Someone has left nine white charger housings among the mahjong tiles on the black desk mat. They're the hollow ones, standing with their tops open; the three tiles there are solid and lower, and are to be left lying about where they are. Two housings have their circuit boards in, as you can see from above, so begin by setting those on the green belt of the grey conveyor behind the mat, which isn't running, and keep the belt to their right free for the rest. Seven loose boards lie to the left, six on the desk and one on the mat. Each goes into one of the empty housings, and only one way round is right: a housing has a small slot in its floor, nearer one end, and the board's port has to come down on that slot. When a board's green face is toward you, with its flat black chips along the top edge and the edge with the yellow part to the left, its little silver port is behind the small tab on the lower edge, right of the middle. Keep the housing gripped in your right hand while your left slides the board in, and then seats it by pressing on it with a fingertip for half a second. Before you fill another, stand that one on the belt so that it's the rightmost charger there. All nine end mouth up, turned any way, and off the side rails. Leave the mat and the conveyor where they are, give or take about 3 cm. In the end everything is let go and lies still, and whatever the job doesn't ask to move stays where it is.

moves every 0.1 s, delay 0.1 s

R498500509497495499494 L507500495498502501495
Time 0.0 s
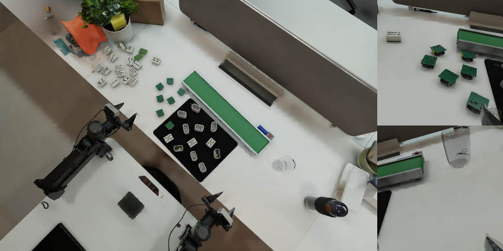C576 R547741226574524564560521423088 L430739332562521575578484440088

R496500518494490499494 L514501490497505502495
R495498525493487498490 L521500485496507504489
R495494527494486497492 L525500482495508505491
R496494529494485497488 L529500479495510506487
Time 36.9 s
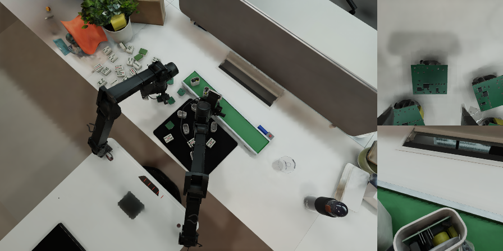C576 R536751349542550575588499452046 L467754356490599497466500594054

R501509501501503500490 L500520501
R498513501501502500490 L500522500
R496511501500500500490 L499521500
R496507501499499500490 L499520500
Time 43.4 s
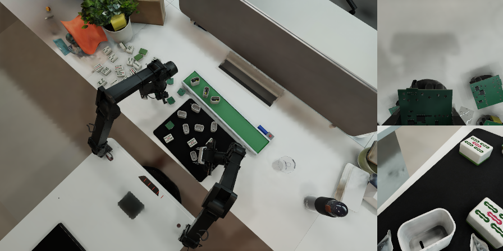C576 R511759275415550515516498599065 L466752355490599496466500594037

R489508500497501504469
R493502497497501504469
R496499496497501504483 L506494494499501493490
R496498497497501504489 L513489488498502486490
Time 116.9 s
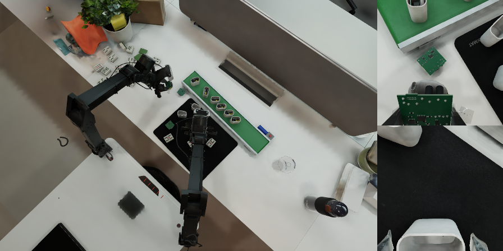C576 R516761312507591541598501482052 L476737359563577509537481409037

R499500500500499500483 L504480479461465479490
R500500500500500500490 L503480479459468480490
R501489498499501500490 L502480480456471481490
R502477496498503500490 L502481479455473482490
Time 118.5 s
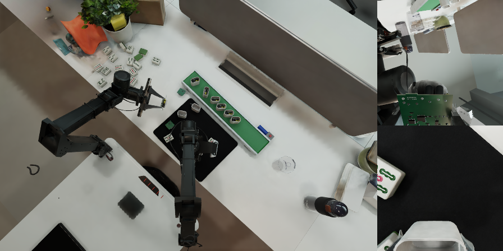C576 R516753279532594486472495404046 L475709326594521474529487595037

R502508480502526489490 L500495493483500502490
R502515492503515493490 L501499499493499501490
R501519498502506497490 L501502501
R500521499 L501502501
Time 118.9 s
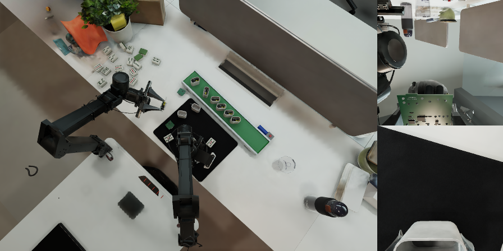C576 R516758274536591481450502414046 L475708325594518472528501596037

R500513497 L501501501
R501505496498499499490 L501501501
R501500496498499499526 L501501501
R501499496498500499526 L501501501
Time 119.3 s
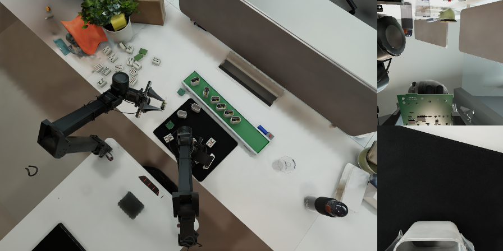C576 R516761274536591481449502414054 L475708325594518472528502596037

R501499496498500499516 L501501501
R501499496 L501501501
R500487495 L501501501
R498476494497500500500
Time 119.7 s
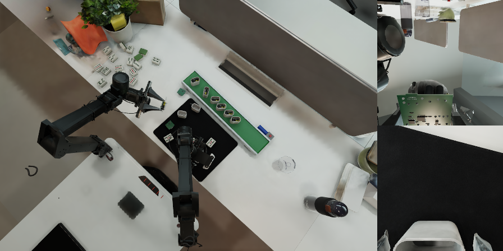C576 R516760274536591480449502414070 L475708325594518472528501596037

R496465495494491507500
R495458496492483514500
R496469494489471522500
R500484492487464527500
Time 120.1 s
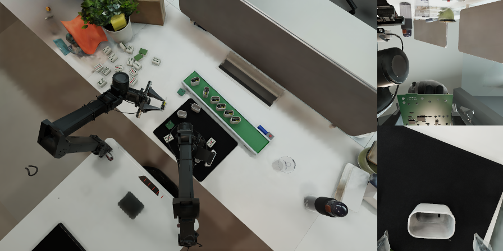C576 R514747274526595480466490407070 L475708325594518472528501596037

R500497495490459529500
R499502500495457529500
R499505500500455529495
R499504499504455529495
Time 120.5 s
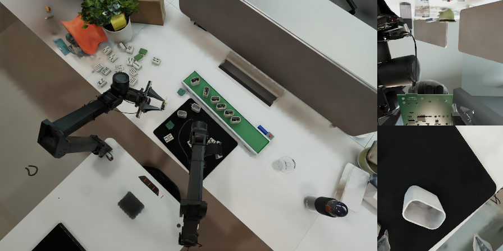C576 R514747273500598479521480404068 L475708325594518472528501596037

R499503498509456528500
R499501499514456527500
R498500500519456525500
R498501501522456524500
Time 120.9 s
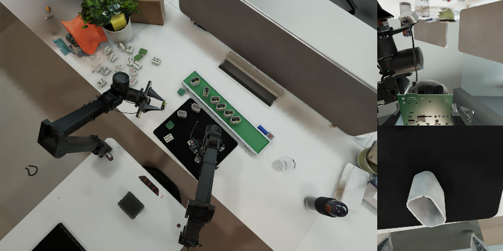C576 R515748272476596486569507428066 L475708325594518472528501596037

R499500501526457522500
R499500501529458520500
R499499502533459518500
R498499502537460516500
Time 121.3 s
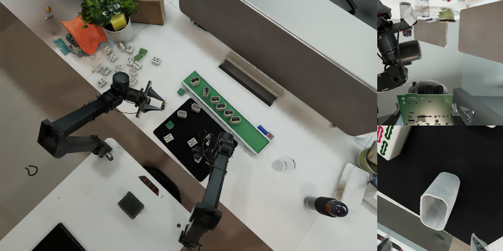C576 R516749271455589499587544478066 L475708325594518472528501596037

R498498502540462513500
R499497503543464511500
R499497504547465507500
R499497504549467505500
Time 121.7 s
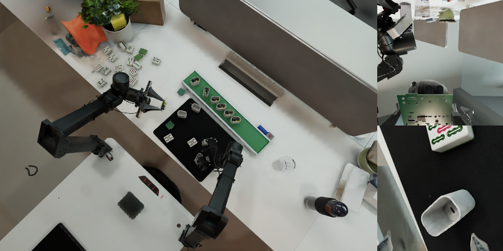C576 R517751269440578517577551540066 L475708325594518472528501596037

R499496504550470501500
R499496504551472499500
R499495504542479498500
R499495504534485498500
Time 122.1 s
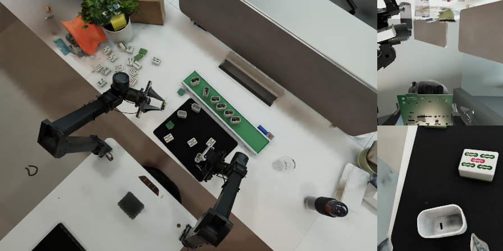C576 R519752269431563535556515582066 L475708325594518472528501596037

R498495502519492499500
R498495501508496500500
R497495501503499502500
R497495500502500502500
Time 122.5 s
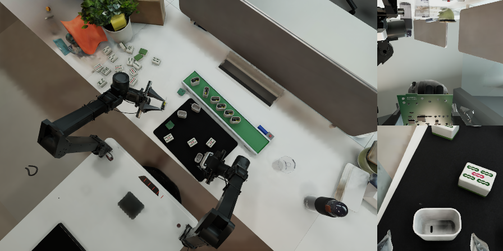C576 R519752269430560539550502587066 L475708325594518472528501596037

R497495500502500502500
R497495501502500502500
R497496501502500502500
R497496501502500502500
R497496501502500502500
R498495501502500502500
R498495501502500503500
R497496500502500503500
R497496501502500503500
R497496501502500503500
R497495501502500503500
R495501506502501503500
R493507510503501503500
R491514510502501503500
R490517508501501503500
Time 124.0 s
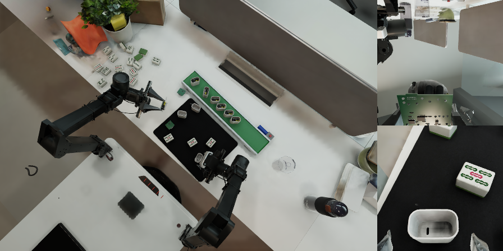C576 R518756271431560540550500586066 L475708325594518472528501596037

R490516507
R490515507
R492507504502500502469
R495501501501500503469
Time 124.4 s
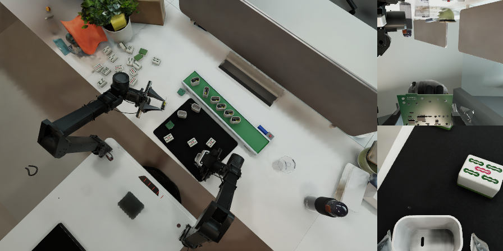C576 R515762272431560540551501586052 L475708325594518472528501596037

R497497500501500503483
R497497500501500503490
R496485501501500504490 L508498495499503500490
R494473501500500505490 L517496491499506499490
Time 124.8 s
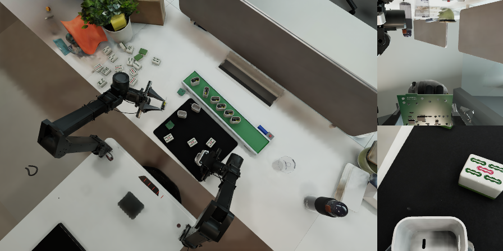C576 R515762272431560540551501586046 L476709324594518471529502596037

R492458516504502506490 L530490480499512497490
R489450531507504508490 L539486471499516496490
R485445543508505511490 L546484464499520496490
R484444548508506513490 L550484463498521496490
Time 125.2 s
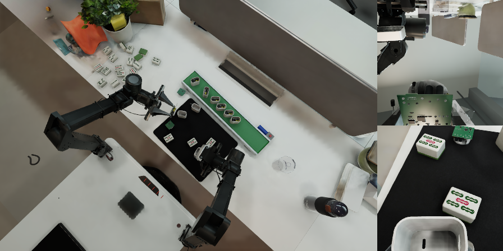C576 R513746282430554546554500584046 L491705314587515453547503588037

R484446548507507513490 L548492467499516496490
R485448546507506512490 L545500472499510497490
R489459535505505510490 L533506481500504499490
R492469525504503508490 L523509486
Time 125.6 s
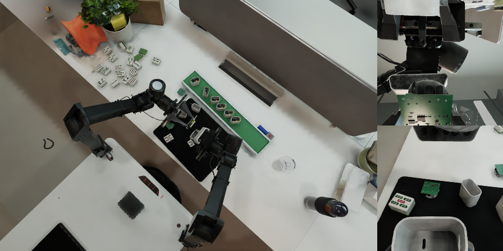C576 R508729299429543556562499579046 L508706303578512439561503579037

R495486512501501505490 L510505493
R497494504501500503490 L503500497500501499490
R497497500 L499498499
R498497500
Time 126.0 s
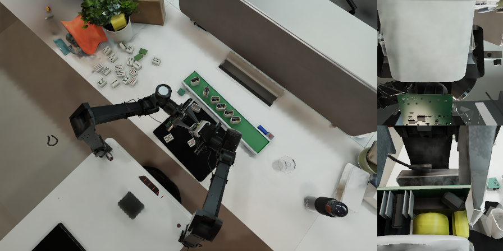C576 R508727302429541558564502577046 L511708300578512439562503579037

R497497500 L499498500
R497497500 L499498500
R497497500 L499498500
R498496500
R498497500
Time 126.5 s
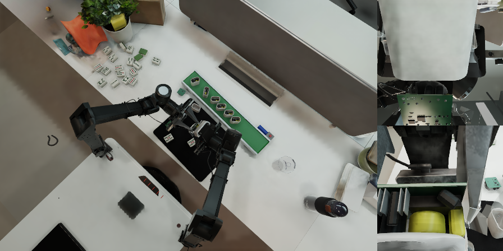C576 R508727302429541558564502577046 L510708300578512438562503578037

R497497499
R497497500
R498497500
R498496500
R498496499
R498497499
R498497499 L501502502
R498496499 L502504503
R498496500 L502504502
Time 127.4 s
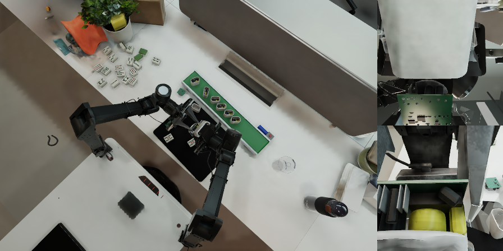C576 R508727303429541558564502577046 L511708301578511438562502578037

R498496500 L501503501
R498496499
R498496499
R498496499 L500502500
R498497499 L500502500
R498497499
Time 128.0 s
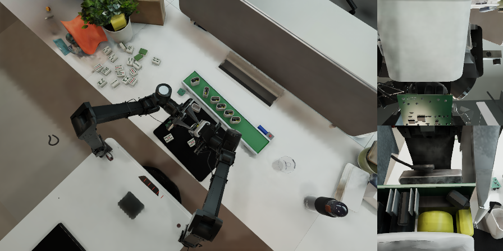C576 R508727302429541558564502577046 L511708301578511438562502578037

R498497500
R498497500
R498497500
R498497500
R498497500
R499498500
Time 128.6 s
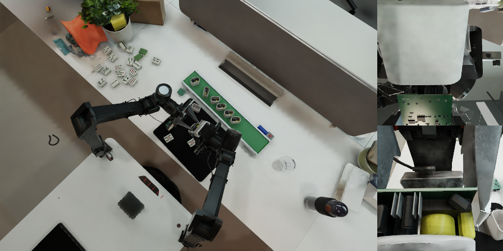C576 R508726302429540557563502577046 L511708301578511438562503578037

hold
hold
hold
L500505500
L501509500
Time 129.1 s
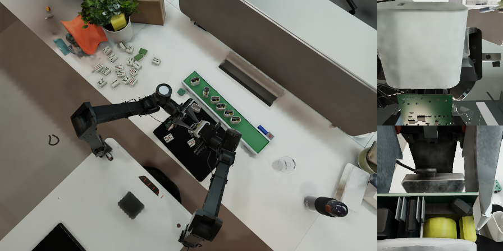C576 R507726302428539557563502578046 L511709301578511438562503578037

L500511501
L498510502
L497510503
L496511503
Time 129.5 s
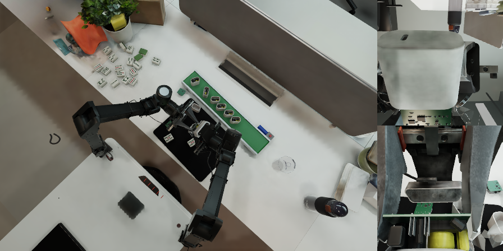C576 R507726302428539557563502578046 L510713302578511438562503578037

L498507502
hold
hold
hold
